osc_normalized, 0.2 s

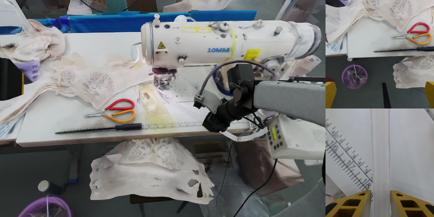R 351 -205 14, 26 25 -93, 77 -64 5, 19. L 278 267 308, 49 -2 -87, -3 -100 1, 94. Camera 53 2 554, 55 -9 -83, -9 -99 4

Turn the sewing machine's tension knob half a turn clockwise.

[0.013, 0.044, 0.005, 0.000, 0.002, 0.021, 0.73, 0.000, 0.000, 0.000, 0.000, 0.000, 0.000, -1.00]
